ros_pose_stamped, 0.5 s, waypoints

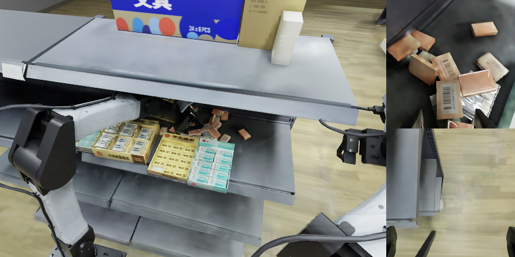R 277 -399 186, 51 -2 -86, -2 -100 1, 98. L 433 7 54, 42 -69 -59, -85 -53 2, 43. Camera -76 -99 557, 68 16 -72, 23 -97 0
right_pose: {position: {x: 0.2773, y: -0.3991, z: 0.1865}, orientation: {x: 0.964, y: -0.006, z: 0.266, w: 0.007}}
right_gripper: {position: 0.0982}
left_pose: {position: {x: 0.4330, y: 0.0071, z: 0.0544}, orientation: {x: 0.782, y: -0.428, z: 0.391, w: 0.229}}
left_gripper: {position: 0.0430}

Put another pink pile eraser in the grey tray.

right_pose: {position: {x: 0.2772, y: -0.3990, z: 0.1865}, orientation: {x: 0.964, y: -0.006, z: 0.266, w: 0.007}}
left_pose: {position: {x: 0.4354, y: 0.0047, z: 0.0427}, orientation: {x: 0.793, y: -0.434, z: 0.370, w: 0.216}}
left_gripper: {position: 0.0427}
